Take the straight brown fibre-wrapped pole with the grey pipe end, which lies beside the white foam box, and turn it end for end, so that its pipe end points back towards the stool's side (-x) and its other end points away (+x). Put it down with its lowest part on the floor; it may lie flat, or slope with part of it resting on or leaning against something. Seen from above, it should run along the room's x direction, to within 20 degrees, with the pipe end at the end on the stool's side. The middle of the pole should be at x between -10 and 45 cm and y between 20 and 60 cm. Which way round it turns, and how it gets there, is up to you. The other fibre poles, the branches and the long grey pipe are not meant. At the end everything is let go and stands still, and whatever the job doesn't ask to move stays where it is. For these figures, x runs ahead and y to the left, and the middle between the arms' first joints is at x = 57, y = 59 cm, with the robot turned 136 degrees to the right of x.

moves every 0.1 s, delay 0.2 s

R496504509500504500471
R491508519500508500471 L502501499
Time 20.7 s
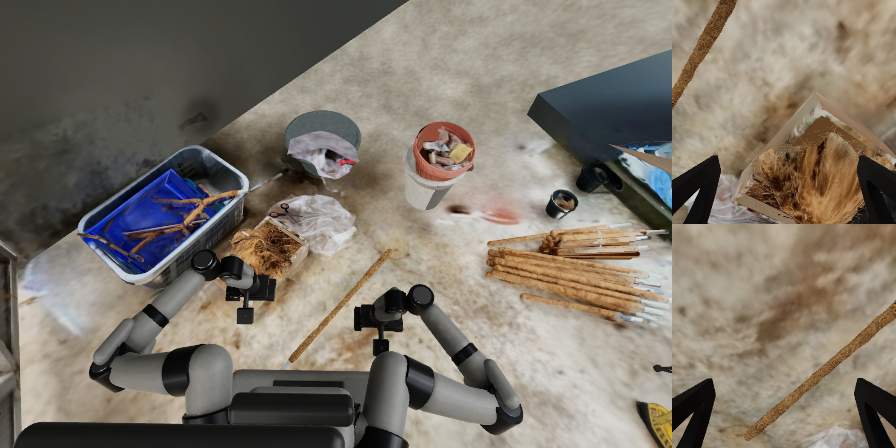C556 R538788345499600501400499502089e592730281 L448778362502600502400502500089e390722300

R485516534500514501482e483519521 L502500499
R479520543501517501500e477521527
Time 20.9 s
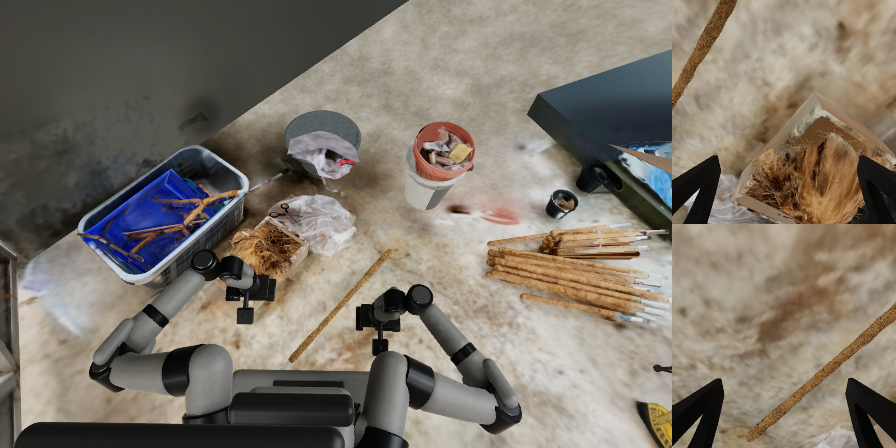C556 R537790346501600500400501505068e591731282 L448778362502600502400502500089e390722300

R478524547502518501500
R476525546502517502500
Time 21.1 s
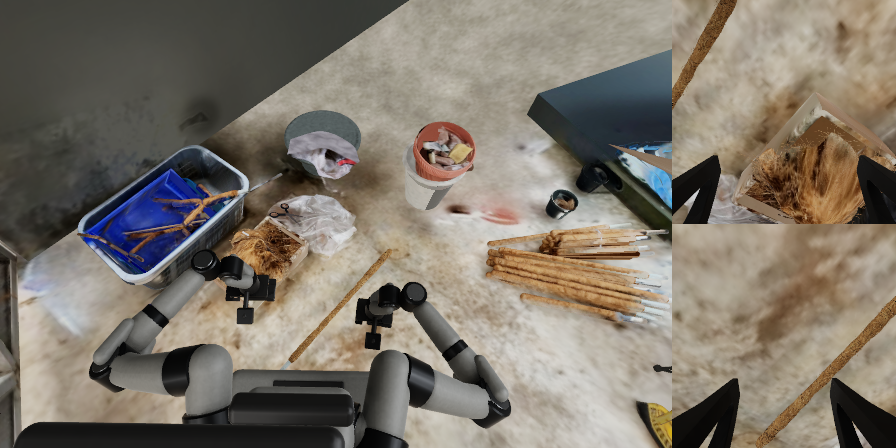C556 R535796354502600499402502519058e586737287 L448778362502600502400502500089e390722300

R477530541501516502500e469519527
R476533538500515502500e470511528
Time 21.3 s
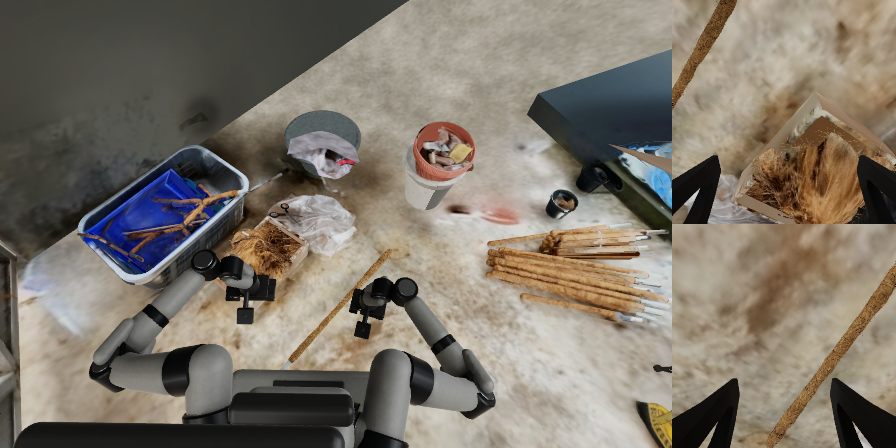C556 R532800361502600500404502529058e582741291 L448778362502600502400502500089e390722300

R479532540501514502500
R479532540502515502500
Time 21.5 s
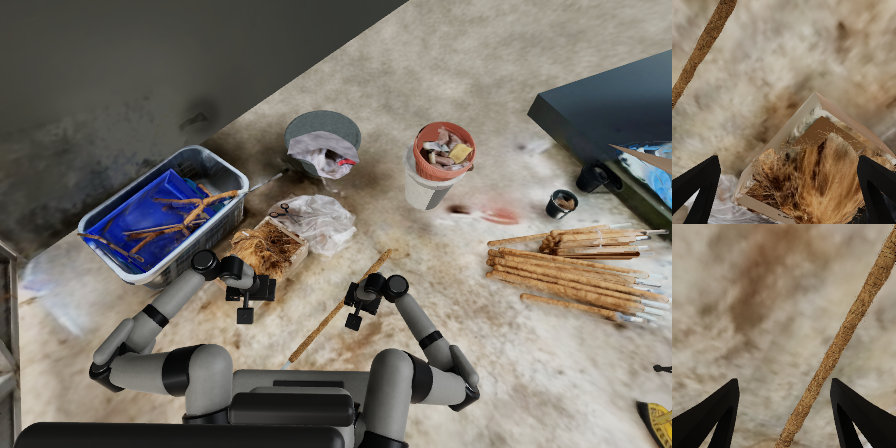C556 R528810369502600498409503541058e574746297 L448778362502600502400502500089e390722300

R476536534501513502500
R477539531500512503500e461506527
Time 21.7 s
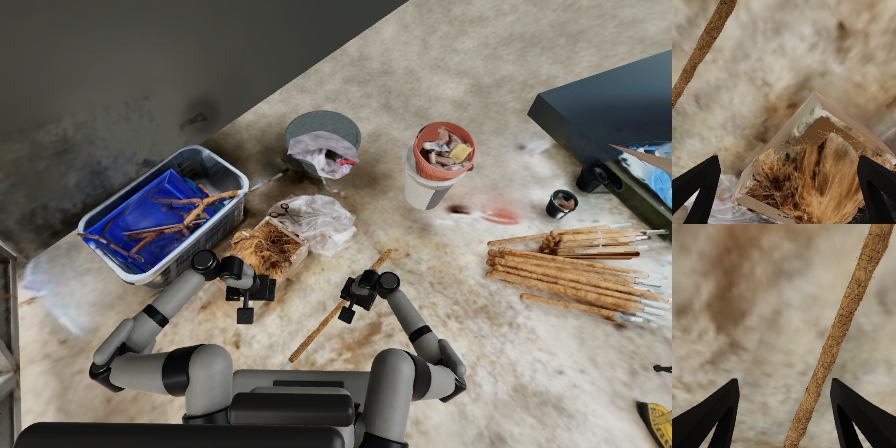C556 R527815375503600499413503549058e570748301 L448778362502600502400502500089e390722300

R480534526501509503500e466500525
R484526523502507501500
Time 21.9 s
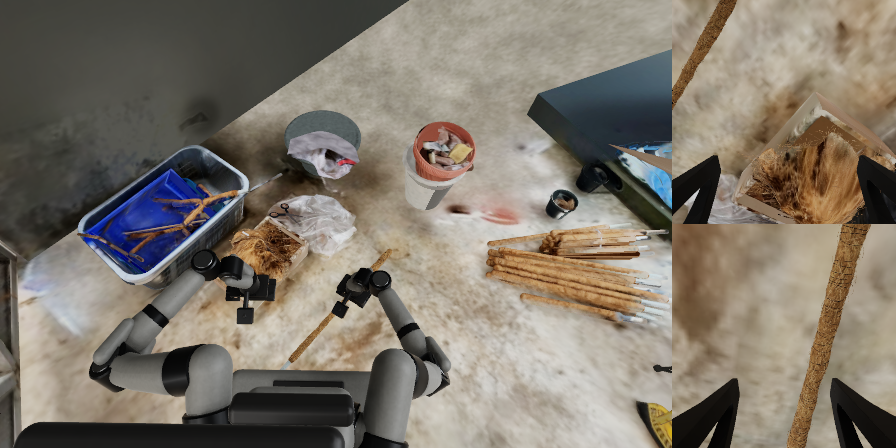C556 R523826383502600499419502559058e561751306 L448778362502600502400502500089e390721300

R484518517501504502500
R486513512500503502500
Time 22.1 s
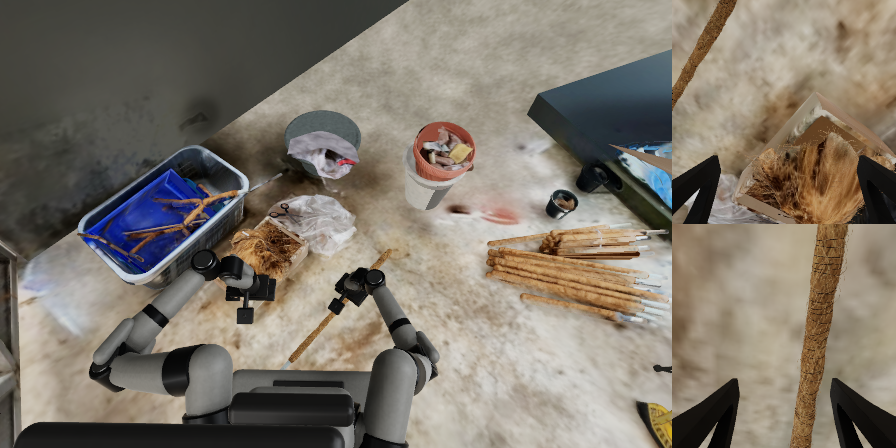C556 R522833386503600499422502563058e555751310 L448778362502600502400502500089e390721300

R492503509
R492498506
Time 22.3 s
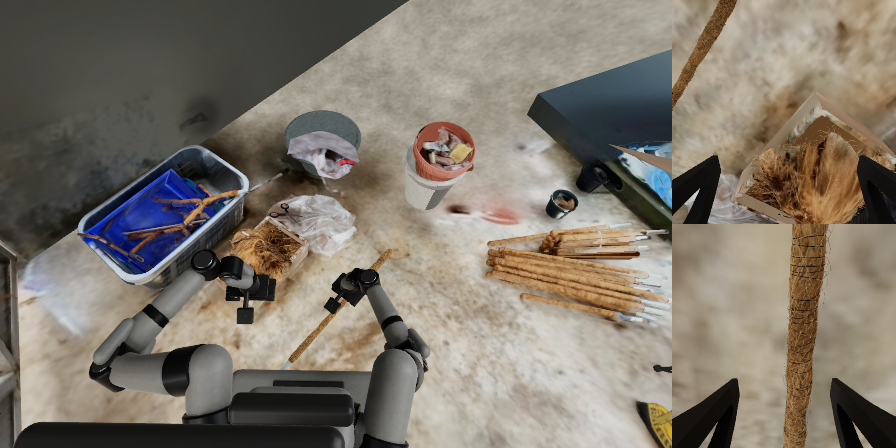C556 R521836387502600499424502564058e551751312 L448778362502600502400502500089e390721300

R494497504
R494497504
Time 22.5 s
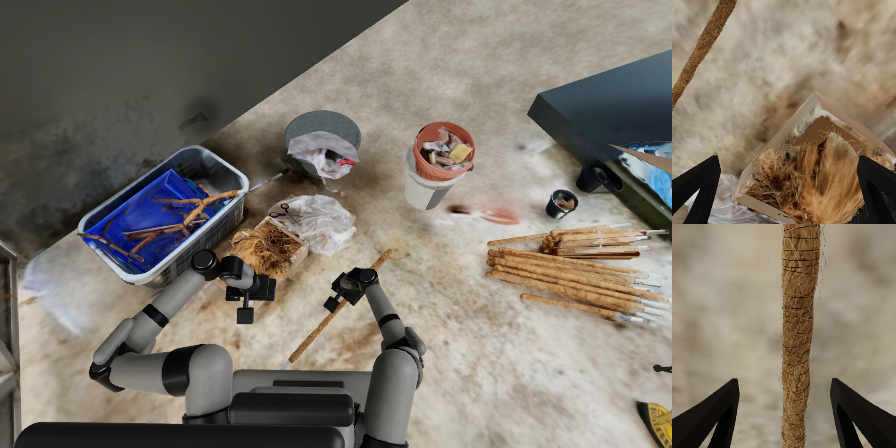C556 R520837388502600498424503565058e550750314 L448778362502600502400502500089e390721300

R495497503
R495497503
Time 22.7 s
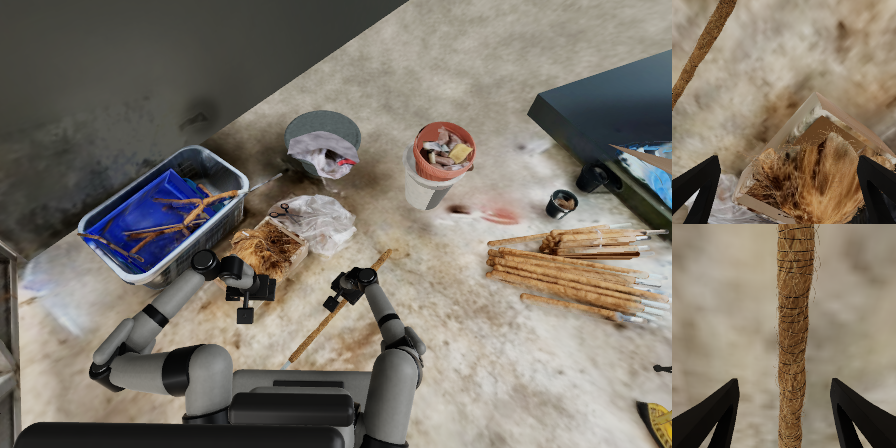C556 R520837389502600499424502565058e549750314 L448777362502600502400502500089e390721300

R497498502
R498498502
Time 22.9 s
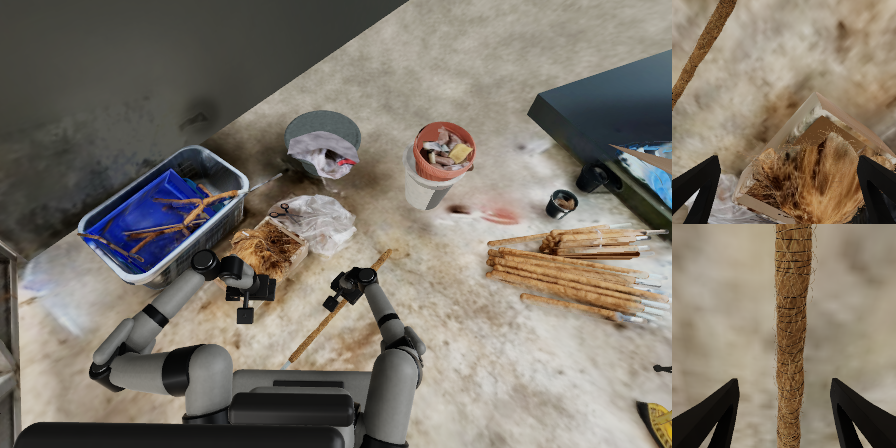C556 R519837389502600499424502565058e549750314 L448777362502600502400502500089e390721300

hold
hold
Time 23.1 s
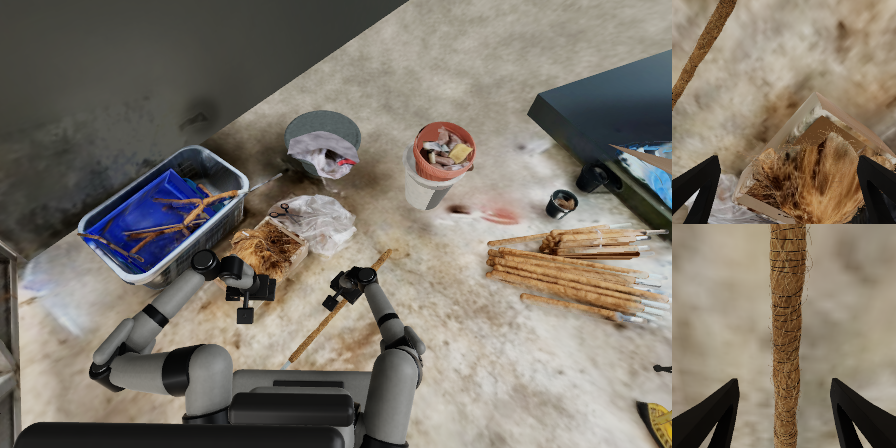C556 R519836389501600499424501565058e549750314 L448777362502600502400502500089e390721300

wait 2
R500502500
R499504500
R500506499
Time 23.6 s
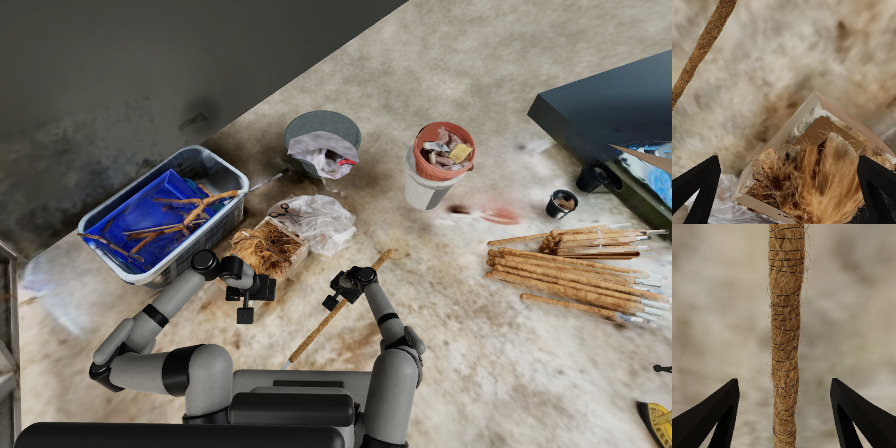C556 R519836390501600499424501565058e549750314 L448777362502600502400502500089e390721300

R500506500
R501505500
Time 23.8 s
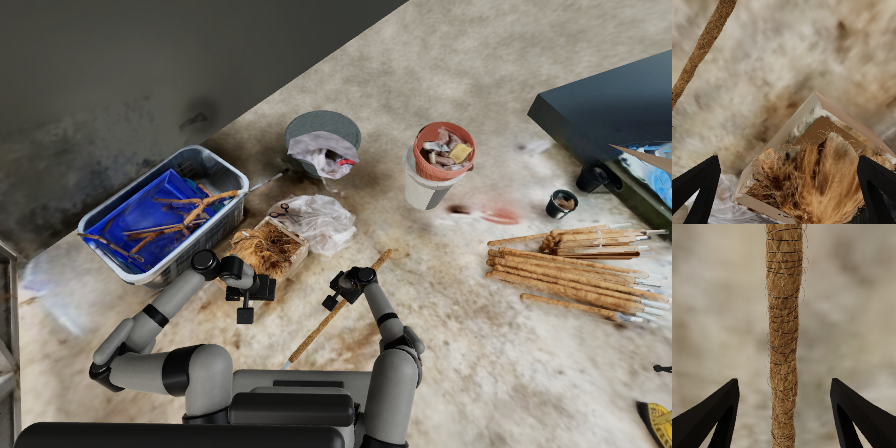C556 R519837390501600499424501565058e548750314 L448777362502600502400502500089e390721300

R500505500
R500503500
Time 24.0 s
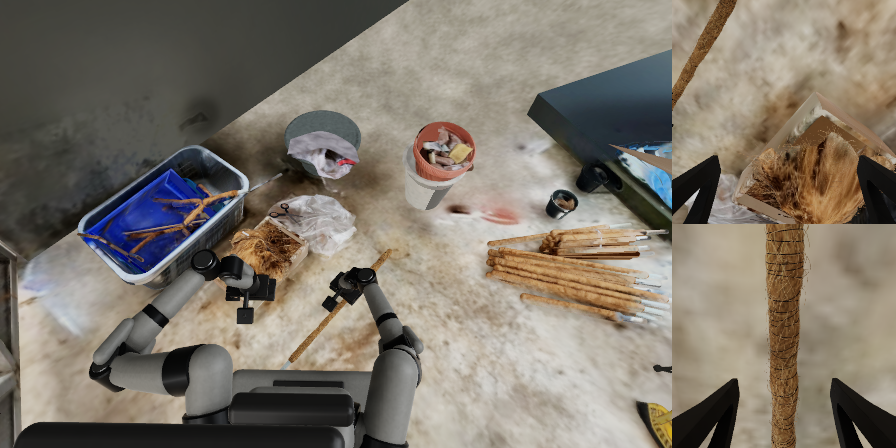C556 R519839389501600499424501565058e548750315 L448777362502600502400502500089e390721300

R500504500
R500504501
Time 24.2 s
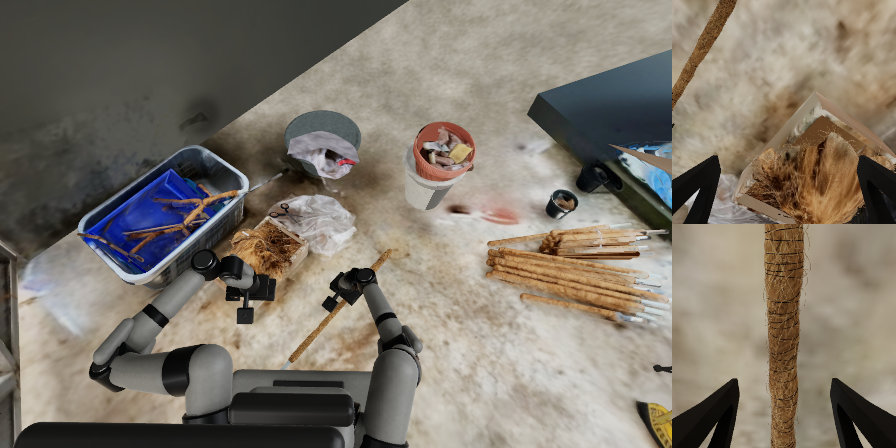C556 R519839390501600499424501565058e547750315 L448777362502600502400502500089e390721300

R500505500
R500505500
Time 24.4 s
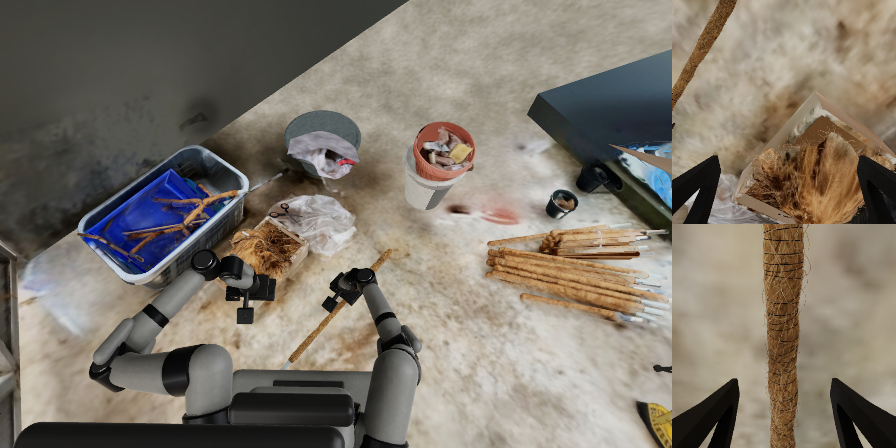C556 R518840390501600499424501565058e547750315 L448777362502600502400502500089e390721300

R500505500
R500506500
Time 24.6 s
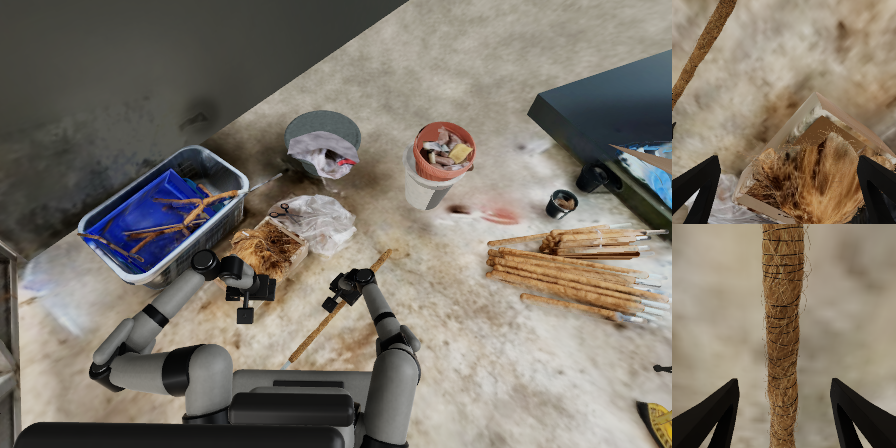C556 R518841390501600499424501565058e546750316 L448777362502600502400502500089e390721300

R500504500
R500503500
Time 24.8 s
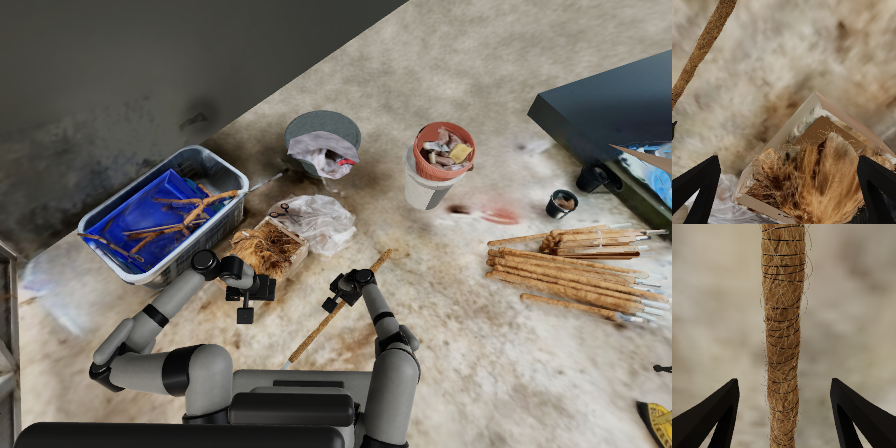C556 R518842390501600499424501565058e545750316 L448777362502600502400502500089e390721300

R500504501501500500500
R501505500
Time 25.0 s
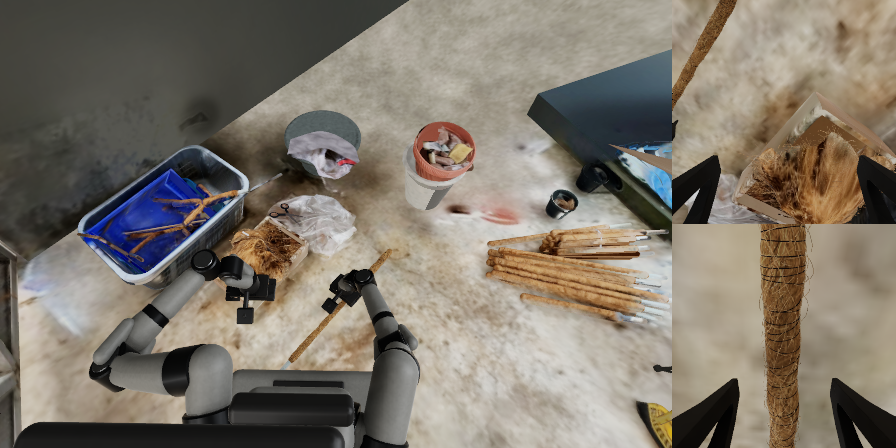C556 R518843390501600499424501565058e544749317 L448777362502600502400502500089e390721300

R501506499
R501506500
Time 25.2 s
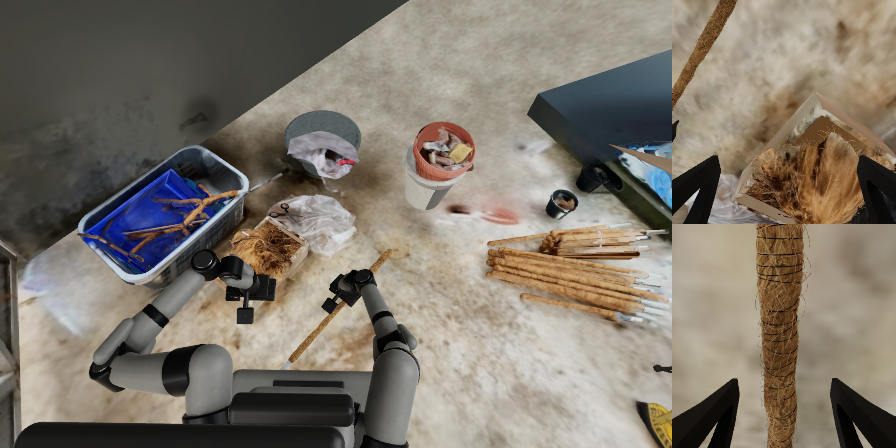C556 R518843390500600500424500565058e544749317 L448777362502600502400502500089e390721300

R500506500
R499503500
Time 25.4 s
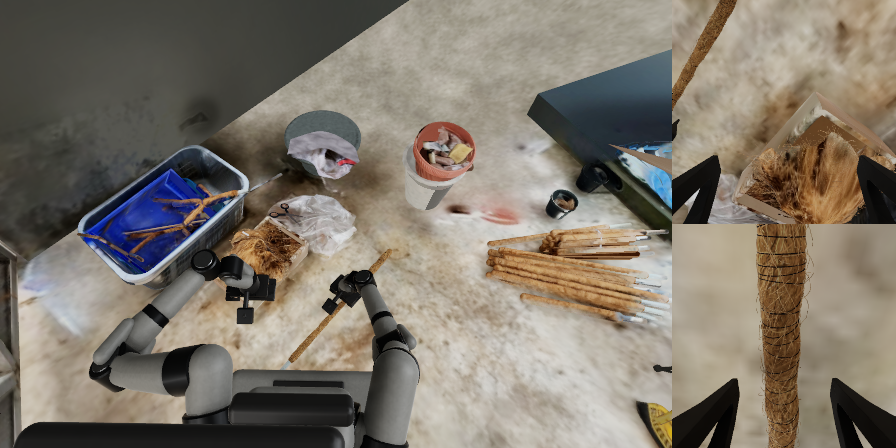C556 R519845390501600500424500565058e543749318 L448777362502600502400502500089e390721300

hold
hold
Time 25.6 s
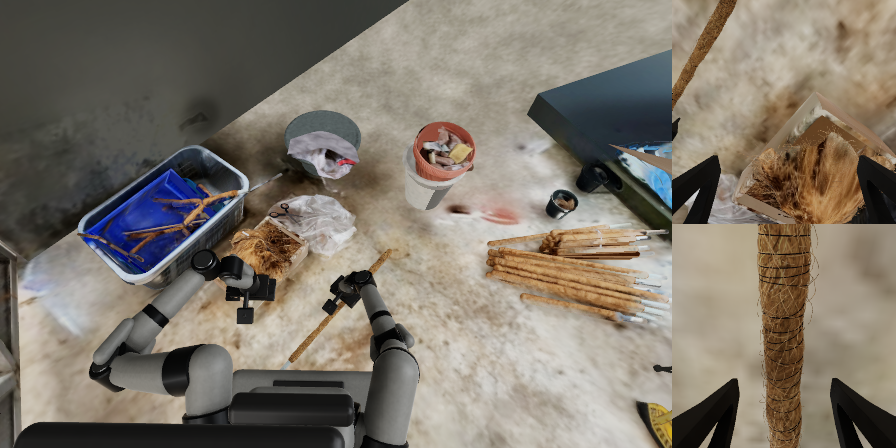C556 R519846390501600500424500565058e542749318 L448777362502600502400502500089e390721300

hold
hold
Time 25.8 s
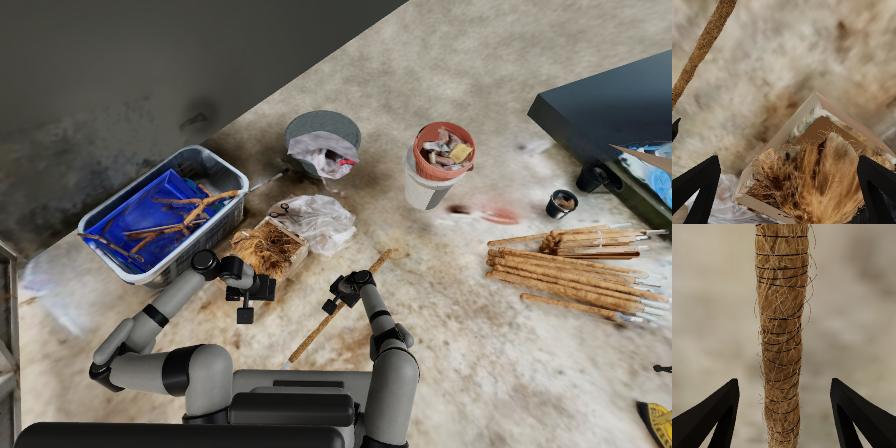C556 R519846390501600500424500565058e542749318 L448777362502600502400502500089e390721300

R500500500500500500460
R500500500500500500460
R500500500500500500460
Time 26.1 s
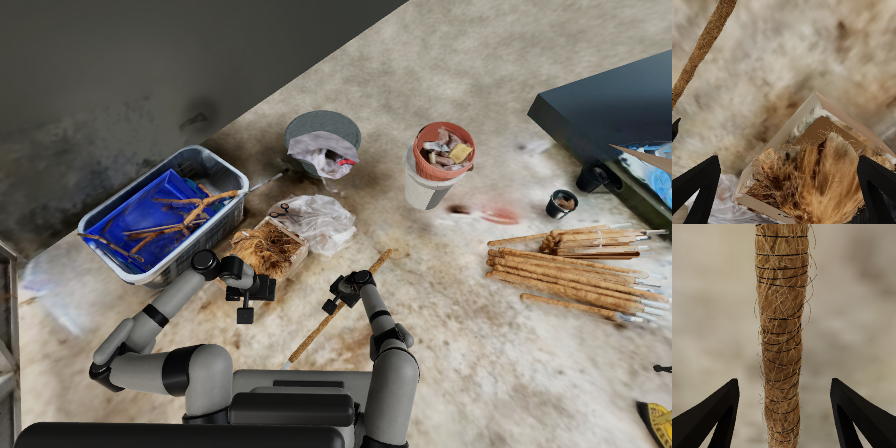C556 R519846390501600500424500565045e542749318 L448777362502600502400502500089e390721300

R500500500500500500475
R500500500500500500478
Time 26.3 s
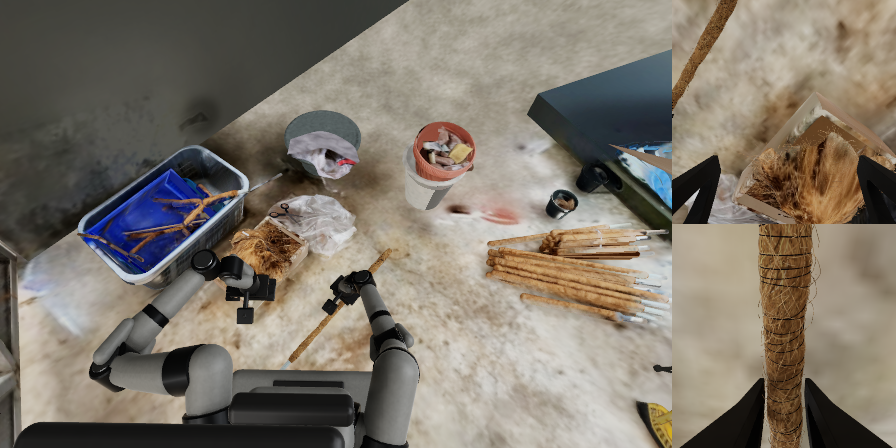C556 R519846390501600500424500565022e542749318 L448777362502600502400502500089e390721300

R500500500500500500478
R500500500500500500478
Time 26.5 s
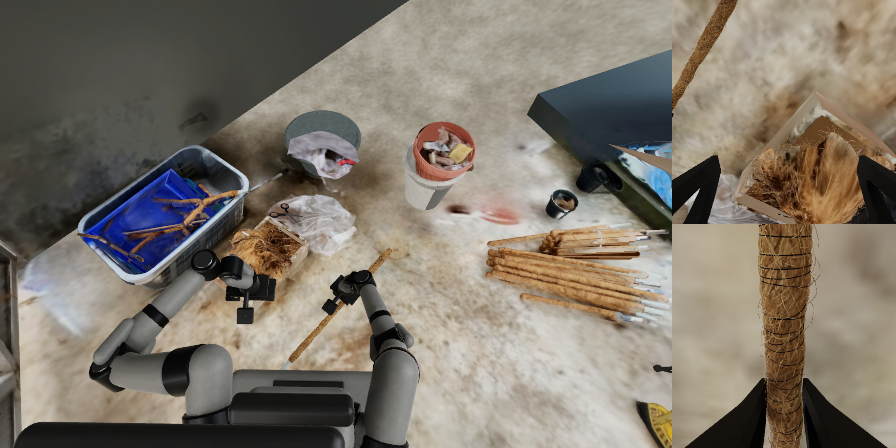C556 R519846390501600500424500565022e542749318 L448777362502600502400502500089e390721300

R503493501499505500490
R506486502499509501490
R508479504499509501490
R518480500498509499490
